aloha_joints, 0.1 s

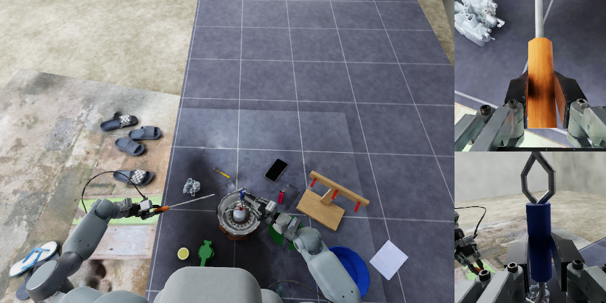R joints -74 44 13 109 39 11 -30, 430 -65 434, 57 82 1, 82 -57 -1, 20. L joints 39 -30 20 -63 -26 -13 54, 443 337 154, 25 -64 -72, -94 -33 -3, 22. Camera 73 -28 1434, 49 3 -87, 4 -100 -1
[0.680, -0.527, 0.356, -1.096, -0.460, -0.223, 0.949, 0.22, -1.299, 0.767, 0.219, 1.908, 0.687, 0.186, -0.522, 0.20]

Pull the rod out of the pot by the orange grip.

[0.822, -0.539, 0.352, -1.234, -0.501, -0.104, 0.679, 0.00, -1.307, 0.731, 0.258, 1.991, 0.724, 0.130, -0.496, 0.00]
